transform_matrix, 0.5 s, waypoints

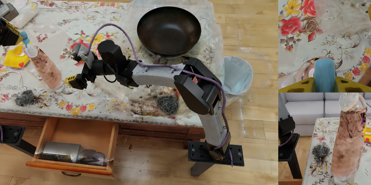R 199 100 693, 0 99 -16, 100 0 -3, 94. L 244 267 803, 42 -46 -78, -73 -68 0, 17. Camera -233 -224 1309, 49 9 -87, 10 -99 -5
right matrix: 0.028 1.000 0.000 0.199 0.158 -0.005 0.987 0.100 0.987 -0.028 -0.158 0.693; gripper: 0.094
left matrix: 0.532 -0.735 0.420 0.244 -0.575 -0.678 -0.457 0.267 0.621 0.002 -0.784 0.803; gripper: 0.017

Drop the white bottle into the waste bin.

right matrix: 0.027 1.000 0.001 0.199 0.158 -0.006 0.987 0.100 0.987 -0.027 -0.158 0.693
left matrix: 0.233 -0.956 0.177 0.188 -0.746 -0.293 -0.599 0.195 0.624 0.008 -0.781 0.819; gripper: 0.000
